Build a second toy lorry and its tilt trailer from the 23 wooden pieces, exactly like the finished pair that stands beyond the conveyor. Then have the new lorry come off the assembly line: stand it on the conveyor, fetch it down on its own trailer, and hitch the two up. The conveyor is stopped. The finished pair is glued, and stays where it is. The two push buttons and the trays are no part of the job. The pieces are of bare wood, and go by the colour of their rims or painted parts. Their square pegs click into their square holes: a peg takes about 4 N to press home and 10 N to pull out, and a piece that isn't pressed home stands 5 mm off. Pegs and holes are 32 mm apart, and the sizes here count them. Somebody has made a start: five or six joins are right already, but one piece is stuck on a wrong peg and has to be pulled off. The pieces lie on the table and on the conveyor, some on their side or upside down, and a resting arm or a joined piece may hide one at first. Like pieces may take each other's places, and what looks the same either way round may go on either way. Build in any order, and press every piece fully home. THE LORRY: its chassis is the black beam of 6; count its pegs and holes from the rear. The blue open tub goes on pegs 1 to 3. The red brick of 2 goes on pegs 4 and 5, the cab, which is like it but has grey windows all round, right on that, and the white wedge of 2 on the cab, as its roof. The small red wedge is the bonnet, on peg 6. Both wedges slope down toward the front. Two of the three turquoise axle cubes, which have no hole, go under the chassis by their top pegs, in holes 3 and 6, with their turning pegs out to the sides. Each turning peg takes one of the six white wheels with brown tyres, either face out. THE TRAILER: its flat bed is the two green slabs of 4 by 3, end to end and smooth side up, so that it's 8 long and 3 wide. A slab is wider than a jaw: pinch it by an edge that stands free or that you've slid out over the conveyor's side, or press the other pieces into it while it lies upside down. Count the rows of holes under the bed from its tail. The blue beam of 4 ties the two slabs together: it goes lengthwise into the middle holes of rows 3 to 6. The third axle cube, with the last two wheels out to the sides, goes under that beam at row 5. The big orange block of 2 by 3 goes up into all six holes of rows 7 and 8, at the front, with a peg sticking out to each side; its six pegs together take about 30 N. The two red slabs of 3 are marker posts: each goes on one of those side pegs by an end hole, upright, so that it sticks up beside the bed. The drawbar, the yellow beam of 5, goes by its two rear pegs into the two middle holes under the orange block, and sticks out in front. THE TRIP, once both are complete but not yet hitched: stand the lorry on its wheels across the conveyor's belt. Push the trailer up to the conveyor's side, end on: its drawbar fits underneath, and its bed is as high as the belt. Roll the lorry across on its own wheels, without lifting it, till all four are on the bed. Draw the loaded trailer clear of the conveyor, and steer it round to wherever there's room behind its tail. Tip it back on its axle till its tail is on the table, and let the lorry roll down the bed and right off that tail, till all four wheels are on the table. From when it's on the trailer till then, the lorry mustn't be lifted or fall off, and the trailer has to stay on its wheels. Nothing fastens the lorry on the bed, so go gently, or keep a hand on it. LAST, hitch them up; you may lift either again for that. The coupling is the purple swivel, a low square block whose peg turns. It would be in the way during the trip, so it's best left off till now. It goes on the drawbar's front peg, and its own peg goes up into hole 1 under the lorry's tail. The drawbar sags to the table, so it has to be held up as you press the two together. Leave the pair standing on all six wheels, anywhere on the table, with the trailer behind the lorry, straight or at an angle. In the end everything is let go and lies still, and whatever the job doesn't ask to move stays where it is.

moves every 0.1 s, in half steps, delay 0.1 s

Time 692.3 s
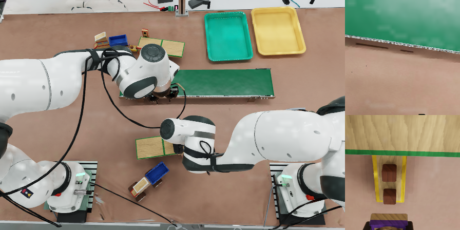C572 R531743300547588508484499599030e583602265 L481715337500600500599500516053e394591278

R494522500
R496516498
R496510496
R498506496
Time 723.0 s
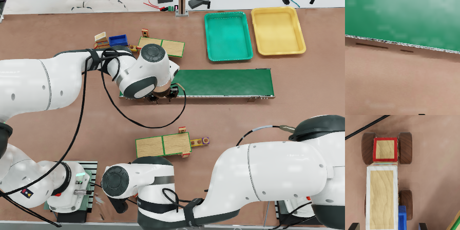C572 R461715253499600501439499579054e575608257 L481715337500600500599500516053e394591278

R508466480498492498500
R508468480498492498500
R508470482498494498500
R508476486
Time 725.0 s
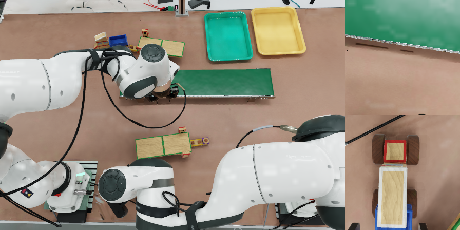C572 R462710251500600501436500577054e576607256 L481715337500600500599500516053e394591278

hold
R500508498
R500514500
R500528500
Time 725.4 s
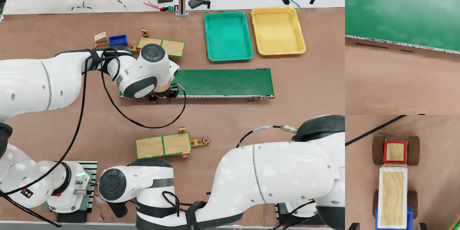C572 R462711250500600500436500577054e576607256 L481715337500600500599500516053e394591278

R498540500
R498550500
R494558500
R492562500
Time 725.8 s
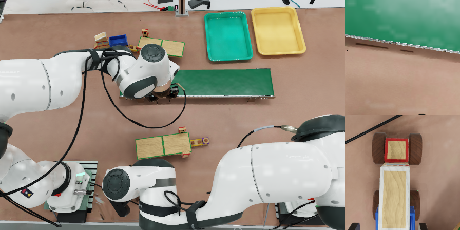C572 R463715250500600500436500577054e576607257 L481715337500600500599500516053e394591278

R490564500
R488562500
R488560500
R486556500
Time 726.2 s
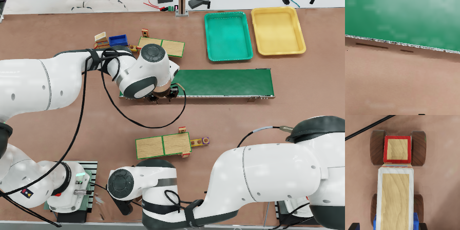C572 R463722250500600500436500577054e574609257 L481715337500600500599500516053e394591278

R486552500
R488546502
R488540502
R488530502
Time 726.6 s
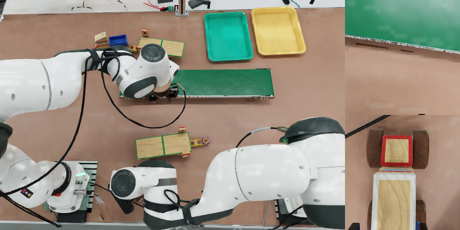C572 R463728250500600500436500577054e572611257 L481715337500600500599500516053e394591278

R488524500
R488518500
R488514500
R488514500
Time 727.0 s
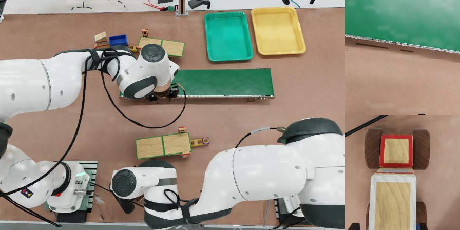C572 R463730250500600500436500577054e571612257 L481715337500600500599500516053e394591278

R488514500
R488514500
R488510502
R488506502
R490500502
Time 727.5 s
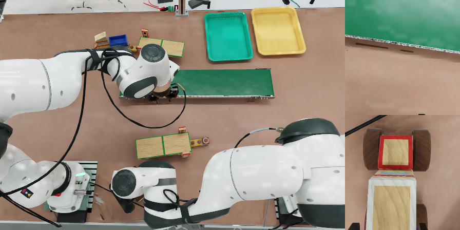C572 R463732250500600499436501577054e570613257 L481715337500600500599500516053e394591278

R494498502
R500496502
R504496500
R506498500
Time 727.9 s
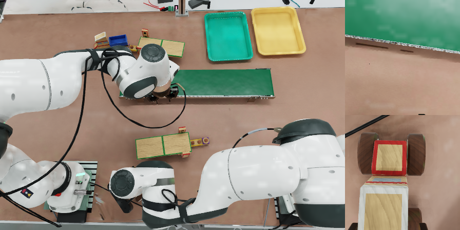C572 R461732251499600500436500577054e569614257 L481715337500600500599500516053e394591278

R506498498
R506498500
R506498500
R504498500
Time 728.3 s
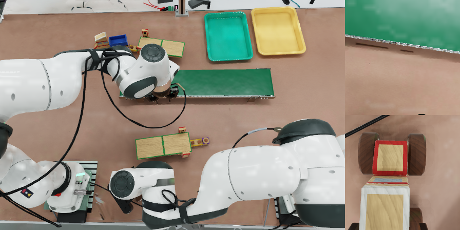C572 R461732250500600500436500577054e569614257 L481715337500600500599500516053e394591278

R504498500
R502496500
R502496502
R502496502498500500460
R502496502498500500460
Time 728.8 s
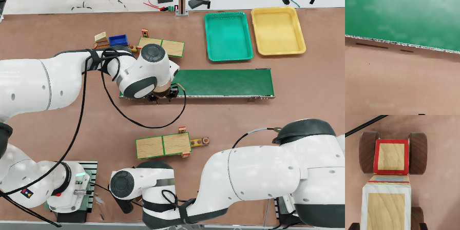C572 R462732250500600500436500577053e569614257 L481715337500600500599500516053e394591278

R502496500500500500460
R502496500500500500465
R502498500500500500468
R502498500500500500468
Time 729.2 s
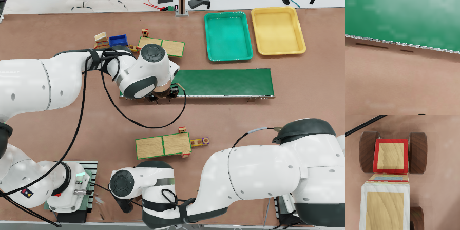C572 R462732251500600500436500577033e569614257 L481715337500600500599500516053e394591278

R502498500500500500468
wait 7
R502496500
R502488500
R502478500
R500456500
R500438500
R502416500
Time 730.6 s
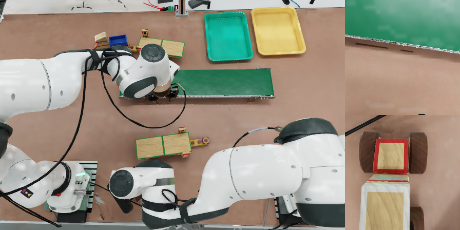C572 R462729251501600500436500577033e570613257 L481715337500600500599500516053e394591278

R502400500500504502490
R512396504500516502490
R520398508500526502490
R538410517500544502490
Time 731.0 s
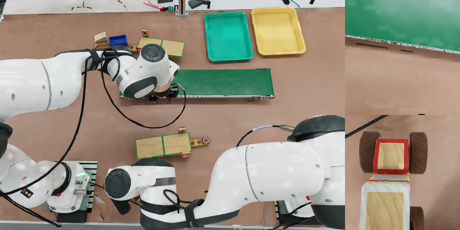C572 R463716252501600501439499579033e576607257 L481715337500600500599500516053e394591278

R556422525500558504490
R574438533502570504490
R588448535502578504490
R594458533502584504490
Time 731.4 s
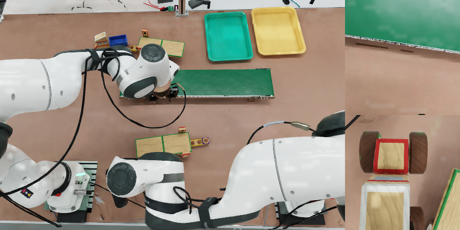C572 R470704257500600504465496594033e584600257 L481715337500600500599500516053e394591278

R596464531500586504490
R594470531500586506490
R592474531500586508490
R588478531500586510490
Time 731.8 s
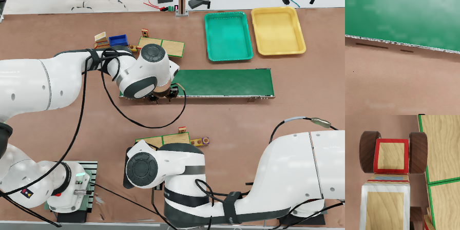C572 R484699264502600507509493599033e596593257 L481715337500600500599500516053e394591278

R586480531500586510490
R582484533502586512490
R580486533502586512490
R580488535502586512490
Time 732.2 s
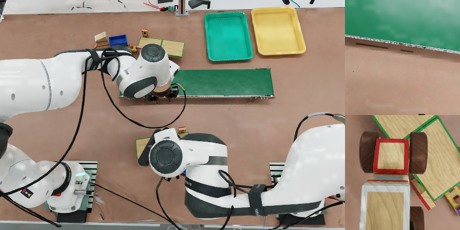C572 R497696269503600507553492585033e607588258 L481715337500600500599500516053e394591278

R579490539504586512490
R577492543504586512490
R577492547504586514490
R577494549504584514490
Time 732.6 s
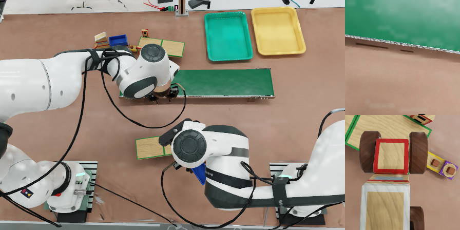C572 R510696275505600507585492552033e619586259 L481715337500600500599500516053e394591278

R577496549504584514490
R577498549504586514490
R575500549504586514490
R575502549504586514490
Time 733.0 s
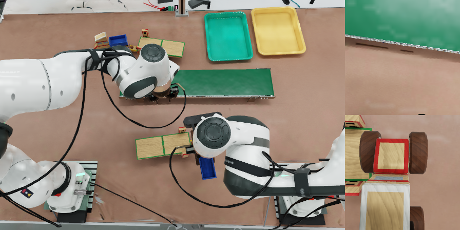C572 R525698282505600506600495503032e631584259 L481715337500600500599500516053e394591278

R575504549502586514490
R575508549502586514490
R575510549502586514490
R573514547502586512490
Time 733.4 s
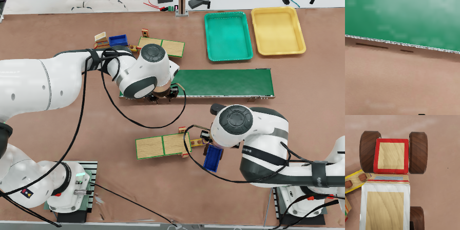C572 R536700288505600505593497464032e639585258 L481715337500600500599500516053e394591278

R573518547502586512490
R571524547502584514490
R571530547502584514490
R567538545500582514490
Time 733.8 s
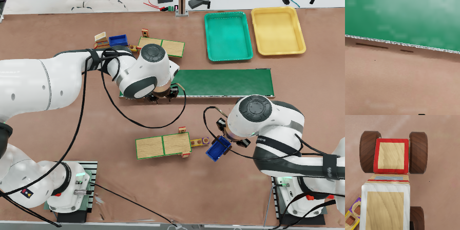C572 R549705294505600503568498427032e646586254 L481715337500600500599500516053e394591278

R565544543500578512490
R555554539498570512490
R546564535498564512490
R530566526498550512490
